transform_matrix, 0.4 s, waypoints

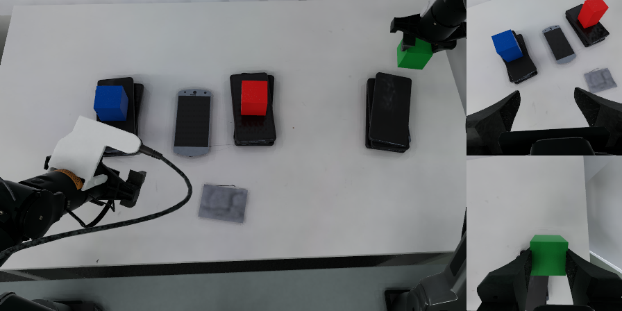R 485 -365 96, 22 -5 -97, -15 -99 2, 48. L 230 196 118, 52 -21 -83, -38 -93 0, 93. Camera -13 11 728, 40 -2 -92, -2 -100 1
right matrix: 0.964 -0.154 0.219 0.485 -0.146 -0.988 -0.050 -0.365 0.224 0.016 -0.974 0.096; gripper: 0.048
left matrix: 0.764 -0.377 0.523 0.230 -0.314 -0.926 -0.209 0.196 0.563 -0.005 -0.826 0.118; gripper: 0.093

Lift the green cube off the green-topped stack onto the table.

right matrix: 0.966 -0.152 0.207 0.504 -0.148 -0.988 -0.036 -0.376 0.210 0.004 -0.978 0.071; gripper: 0.043
left matrix: 0.767 -0.375 0.520 0.230 -0.313 -0.927 -0.206 0.196 0.560 -0.005 -0.829 0.117; gripper: 0.094
